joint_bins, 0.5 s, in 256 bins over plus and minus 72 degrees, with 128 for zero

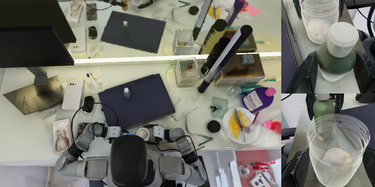R joints 10 -37 5 -37 20 16 65, 152 -44 56, 9 95 -31, 100 -9 -1, 62. L joints -9 59 -12 -43 -29 31 -66, 142 40 57, -14 -85 -50, -99 16 2, 39. Camera -11 -30 1036, 36 -1 -93, -3 -100 -1

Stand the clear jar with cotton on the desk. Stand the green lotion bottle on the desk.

128 128 128 128 127 128 128 254 128 128 128 127 127 128 129 202
